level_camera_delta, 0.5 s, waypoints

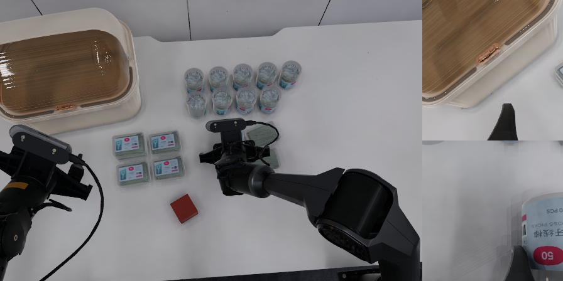R 62 812 280, 9 83 55, 99 -14 6, 49. L -283 586 190, -3 68 73, 87 37 -31, 65. Camera 845, 0 94 34, 100 0 0

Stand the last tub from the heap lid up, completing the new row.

R530452513484530522494 L500500500500500500501
